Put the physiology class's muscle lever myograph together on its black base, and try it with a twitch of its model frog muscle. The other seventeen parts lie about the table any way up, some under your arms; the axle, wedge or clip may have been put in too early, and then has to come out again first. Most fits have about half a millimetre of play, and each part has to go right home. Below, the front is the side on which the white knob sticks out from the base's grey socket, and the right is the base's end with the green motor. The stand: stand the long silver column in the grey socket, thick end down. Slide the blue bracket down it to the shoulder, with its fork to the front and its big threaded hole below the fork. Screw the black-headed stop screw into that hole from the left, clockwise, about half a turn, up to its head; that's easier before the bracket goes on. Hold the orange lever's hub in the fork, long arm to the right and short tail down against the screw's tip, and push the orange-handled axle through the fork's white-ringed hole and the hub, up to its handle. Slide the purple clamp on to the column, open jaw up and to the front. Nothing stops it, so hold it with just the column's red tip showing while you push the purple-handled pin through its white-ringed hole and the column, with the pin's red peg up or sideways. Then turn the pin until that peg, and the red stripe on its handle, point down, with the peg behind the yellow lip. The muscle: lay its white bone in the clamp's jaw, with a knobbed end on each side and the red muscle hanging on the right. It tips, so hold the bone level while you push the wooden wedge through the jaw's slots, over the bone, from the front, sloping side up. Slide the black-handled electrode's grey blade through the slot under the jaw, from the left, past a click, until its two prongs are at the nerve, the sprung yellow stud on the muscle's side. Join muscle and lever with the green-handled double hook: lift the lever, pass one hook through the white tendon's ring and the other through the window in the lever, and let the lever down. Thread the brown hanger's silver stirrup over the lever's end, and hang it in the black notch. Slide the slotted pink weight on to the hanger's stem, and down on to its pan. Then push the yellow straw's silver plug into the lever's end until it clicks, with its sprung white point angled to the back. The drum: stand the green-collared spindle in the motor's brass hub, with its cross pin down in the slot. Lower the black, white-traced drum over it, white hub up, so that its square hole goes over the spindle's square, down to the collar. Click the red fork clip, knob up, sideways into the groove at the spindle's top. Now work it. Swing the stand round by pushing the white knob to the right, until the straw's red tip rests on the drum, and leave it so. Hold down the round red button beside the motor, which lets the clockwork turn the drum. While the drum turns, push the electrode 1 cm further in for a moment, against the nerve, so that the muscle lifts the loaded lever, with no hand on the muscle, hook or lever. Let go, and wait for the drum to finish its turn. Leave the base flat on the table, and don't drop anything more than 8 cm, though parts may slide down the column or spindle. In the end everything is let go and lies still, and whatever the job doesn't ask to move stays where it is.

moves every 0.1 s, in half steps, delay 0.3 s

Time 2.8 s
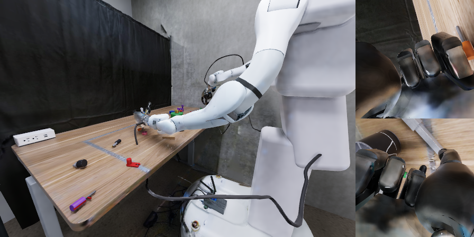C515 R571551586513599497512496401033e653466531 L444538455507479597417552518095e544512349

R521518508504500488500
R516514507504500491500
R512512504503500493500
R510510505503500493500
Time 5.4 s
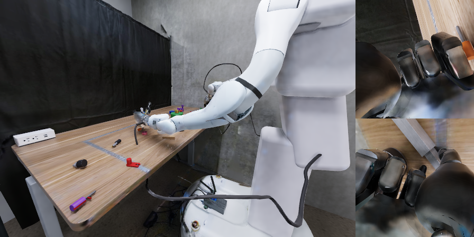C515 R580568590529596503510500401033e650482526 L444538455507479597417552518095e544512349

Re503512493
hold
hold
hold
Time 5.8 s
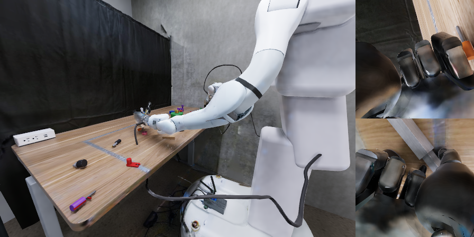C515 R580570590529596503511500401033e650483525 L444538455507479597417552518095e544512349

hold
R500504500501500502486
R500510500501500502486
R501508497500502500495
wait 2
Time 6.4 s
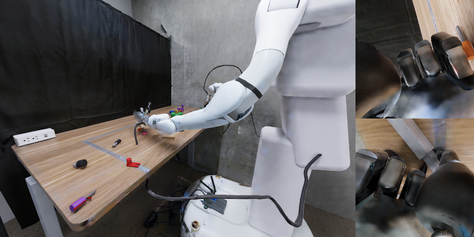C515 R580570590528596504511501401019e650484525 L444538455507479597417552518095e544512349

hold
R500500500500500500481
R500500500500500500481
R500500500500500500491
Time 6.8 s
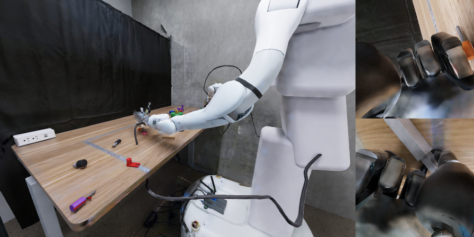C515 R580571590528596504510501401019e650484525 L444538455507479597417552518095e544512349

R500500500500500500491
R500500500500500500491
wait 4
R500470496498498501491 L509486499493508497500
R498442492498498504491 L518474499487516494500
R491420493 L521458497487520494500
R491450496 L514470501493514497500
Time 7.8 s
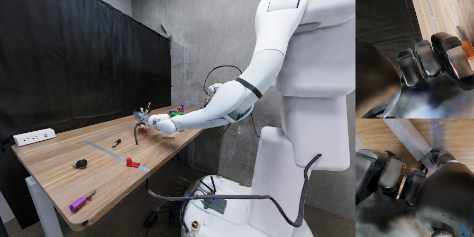C515 R581570589529596502510499401012e651483525 L445538456509481598418554518095e543511347

R487456482497496507491 L515478502492512495500
R486446469492494510491e534478498 L522480501488516491500
R481430465494492513491e539474495 L522468498484520493500
R488454479496494509491 L512474500492514498500
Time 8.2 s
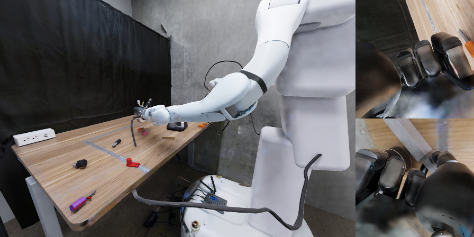C515 R580559587526596501511498401012e655477527 L448533455519487597423559522095e540507339

R488456477496494509491 L512478500492512498500
R485448467493492511491 L519484500489516493500
R477432462494492513491e532486490 L521478499486520492500
R485452479498494508491e519508489 L510478501491512496500
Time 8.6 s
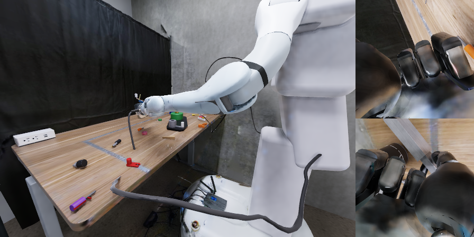C515 R578550581520598497515494401012e660473527 L451530455529495596428564525095e536501334

R486460473495494510491 L512484500491512496500
R483452464491494512491 L519490500489518493500
R475436459492492514491 L519486500487520494500
R483456475496494509491 L510490501491512496500
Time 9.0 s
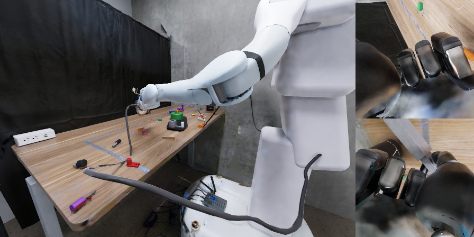C515 R575540575514599494520491402012e665471525 L455527454538501592434570527095e531496332

R482460471495494510491 L513496499490512495500
R480454459491492512491 L522500501489518493500
R474442453492490514491 L519496500486520492500
R484460473496494509491 L509500499491512496500
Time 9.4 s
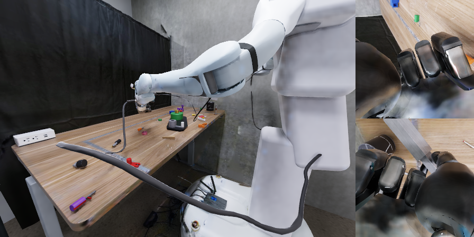C515 R572531568507599489524488404012e668470524 L458526454549506587440575528095e527491332

R481462469495494510491 L511502498491512496500
R477458458491492512491 L519510496486516492500
R472446449490490515491 L517506497483518491500
R481462469495494510491e507490500 L507502500491512496500
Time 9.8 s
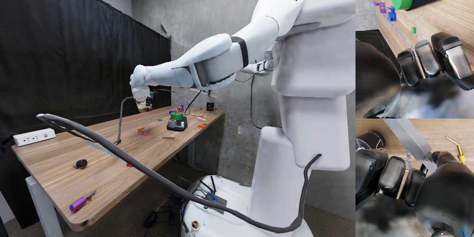C515 R568523561500599484530484406012e670471522 L461525454558510581446579529095e522487334

R479464468496494512491e507486500 L510508501491512496500
R473460458492492514491 L518516499487516494500
R468454447489490516491 L521516499485518490500
R479468468495492510491 L512510500490512495500
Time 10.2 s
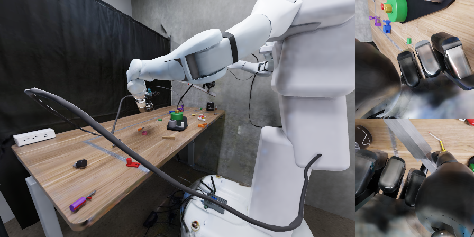C515 R564516553493597478536482408012e671472521 L464527453567514573453584527095e517484338

R477470465496492512491 L512514500490512495500
R468468451490492515491e502498499 L518520499487516494500
R462460441490490518491e499496503 L519524500486520492500
R477472469496494512491 L512516500490512495500
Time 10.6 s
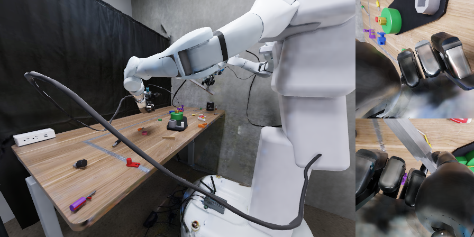C515 R560510545486595471542479412012e672473521 L468529453575517564459588525095e513481343

R475478466493494511491 L512520500490510495500
R467474452490490515491 L517528497486516492500
R460470440490488518491 L521532499485520490500
R472480461493492511491e496506500 L509520499490512495500
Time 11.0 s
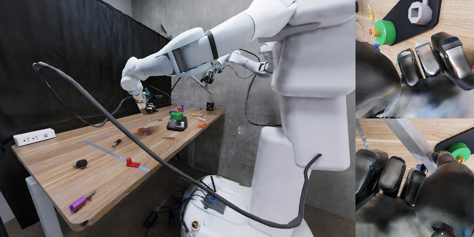C515 R554504536479591464548478415012e671475521 L471533453582518555466591521095e510479350

R472486461493494511491e494506501 L502508499
R464486452492492514491
R457486437490488518491
R473490458493492511491
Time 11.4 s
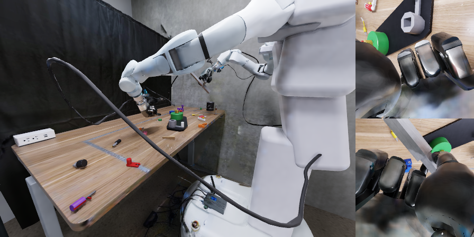C515 R548500527473586457555477420012e669479520 L474537453587518546471594518095e507478356

R471494459493492511491
R460494449490492515491 Le494488494
R454496435487488517491 Le494486494
R472496456493492511491 L499504498
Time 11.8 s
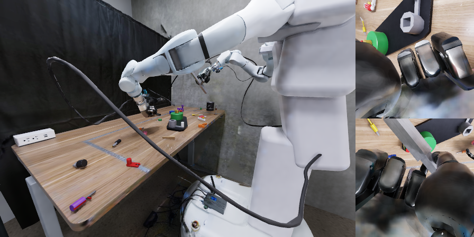C515 R541499518468581451561478424012e667484519 L474537453587518546471594518095e507477356

R471500459493492511491
R460504449490490515491
R453508437489488516491
R471506459492494510491
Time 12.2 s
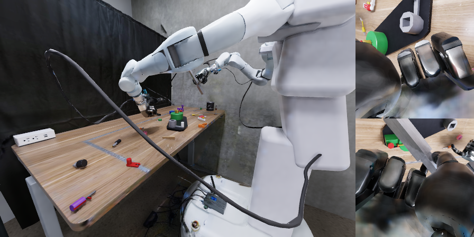C515 R535498509463574444567479429012e664490516 L474537453587518546471594517095e506476356

R471508459492494510491
R460512452490492515491
R454518439489488516491
R472512461493492509491
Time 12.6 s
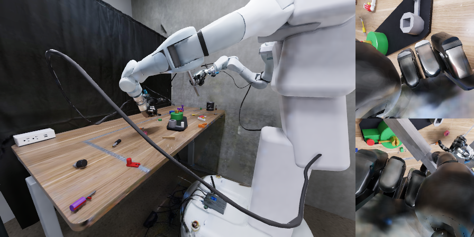C515 R527500500460567437572481434012e661496512 L474537453587518546471594518095e506476356

R471514464493494509491 Le497488495
R458516457492494514491 Le495488496
R453526442488490514491 L498502497
R472518461493492509491e488512491
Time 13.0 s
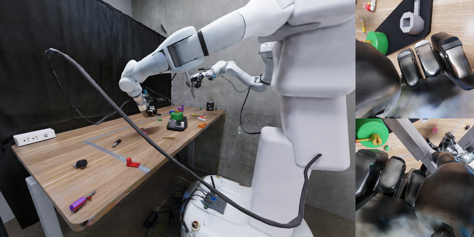C515 R520503492459560432577484439012e658502508 L474537453587517546472594518095e506475356

R471518464493494509491e486510492
R460522456491492512491
R454532443489490513491
R472522465493494509491
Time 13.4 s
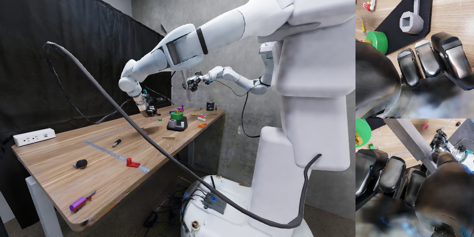C515 R513507484457553427581487443012e655506504 L473537453587518546471594517095e506474355

R470522466493494509491
R460524461493494511491
R455536448489492513491
R472522465493494509491
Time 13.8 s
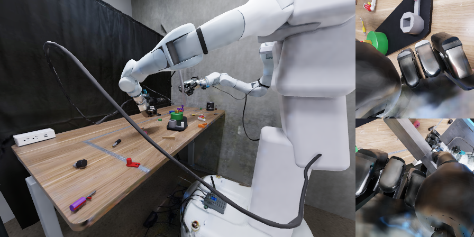C515 R506512476457545422585490448012e651510501 L474537453587518546471594518095e506474355

R472526468494494506491
R461528463493494511491
R459534455491492512491
R473526467493494509491
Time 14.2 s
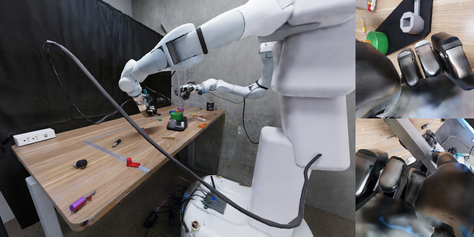C515 R500517469458539418588493452012e645513497 L474537453587518546471594518095e506474355

R478522478496496505491 Le497490495
R481522484496498505491 Le497490495
R484522484496498505491 L501504497
R486518485
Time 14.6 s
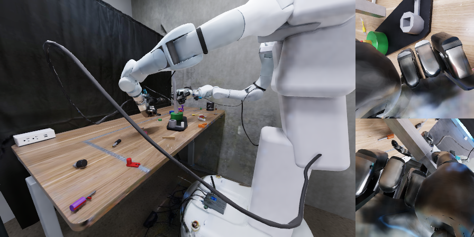C515 R494524462459532414590496456012e639515494 L474537453587517546472594518095e506474355

R488512488498498504491
R489506490
R491506493500498504491
R490506492
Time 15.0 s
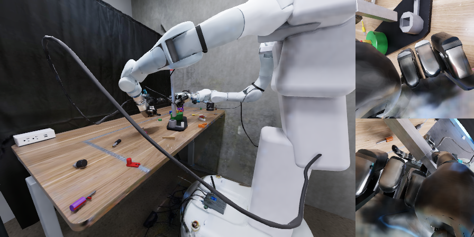C515 R491528459460530413590497457012e636516492 L473537453587518546471594517095e505473355

R490506492498500504491
R493504492
R497500495
R496496498
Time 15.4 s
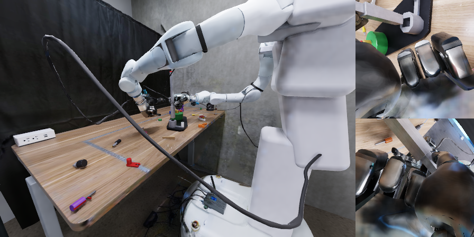C515 R489531458460528413591498458012e634516491 L474537453587518546471594517095e505473355

R497492499
R497492499
R499492498
R499492498
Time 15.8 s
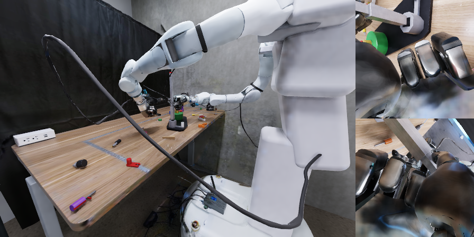C515 R489531458460528413591498458012e633517491 L474537453587518546471594518095e505473355

R499494498
hold
hold
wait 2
R501504502
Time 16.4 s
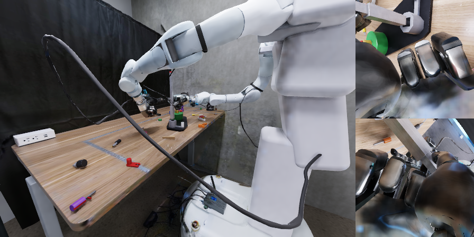C515 R489531458460528413591499458012e633517491 L474537453587518546471594518095e505473355

R503508501499500503491
R504514502
R504516502498500501491
R501512502
R500508500
hold
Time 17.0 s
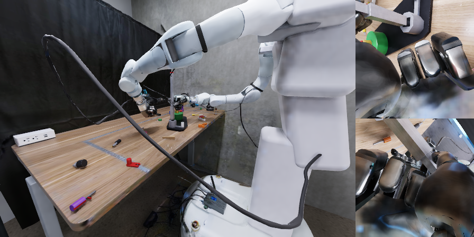C515 R490532458459527413591500458012e633517490 L474537453587518546471594518095e505473355

hold
hold
R501502502
R501504502
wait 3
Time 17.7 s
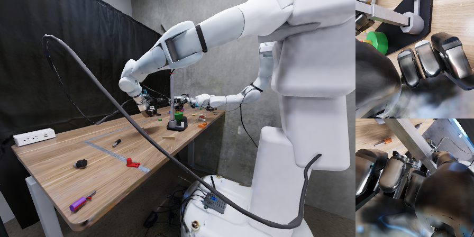C515 R490533458459526412591500458012e633517490 L474537453587518546471594518095e505473355

hold
R500504500
R500510500
R500514500
R500514500
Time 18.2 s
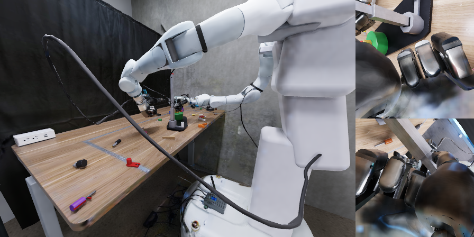C515 R490533458459526413591500458012e633517490 L474537453587518546471594518095e505473355

R500514500
R500516500
R500510500
R500504500
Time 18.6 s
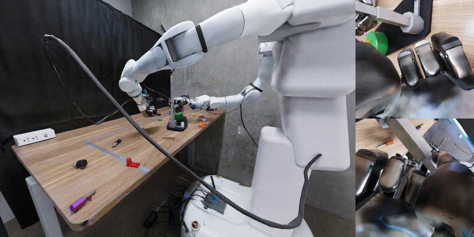C515 R490536458459526412591500458012e632517490 L474537453587518546471594518095e505473355

hold
hold
R500506500
R500510500
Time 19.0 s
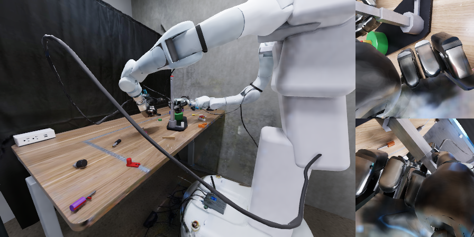C515 R490537458459526413591500458012e632517490 L474537453587518546471594518095e505473355

R500512500
R500512500
R500514500
R500514500
R500512500
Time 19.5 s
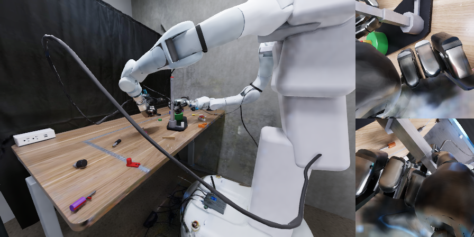C515 R490539458459526413591500458012e631517490 L474537453587518546471594518095e505473355

R500512500
R500512500
R500512500
R500508500
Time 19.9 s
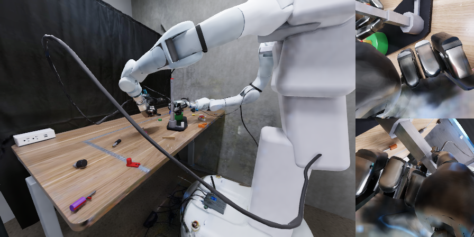C515 R490541458459526413591500458012e631517489 L474537453587518546471594518095e505473355

R500504500
hold
hold
R500504500
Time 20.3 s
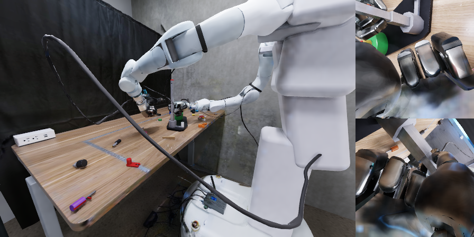C515 R490542458459526413591500458012e630517489 L474537453587518546471594518095e505473355

R500506500
R500506500
R500504500
R500504500
R500504500
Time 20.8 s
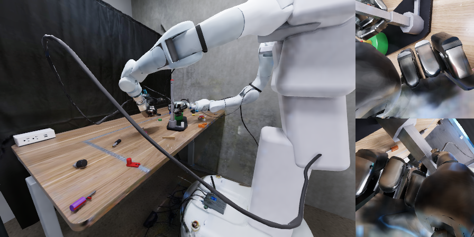C515 R490543458459526412591500458012e630517489 L474537453587518546471594518095e505473355

R500506500
R500504500
R500504500
R500504500
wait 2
R503502501502502499521
R503502501502502499521
R503502501500500500514
R500494500
R508490516
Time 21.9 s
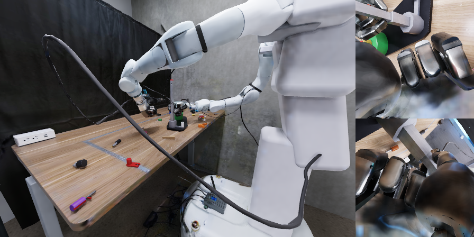C515 R490544458459527413590500457026e630517489 L474537453587518546471594518095e505473355

R514486527
R515488533
R509492518
R508494514
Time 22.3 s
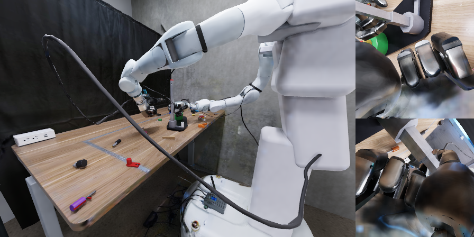C515 R491542462459527413590500457027e631517490 L474537453587518546471594518095e505473355

R508494514
R508494516
R508492514
R508492514
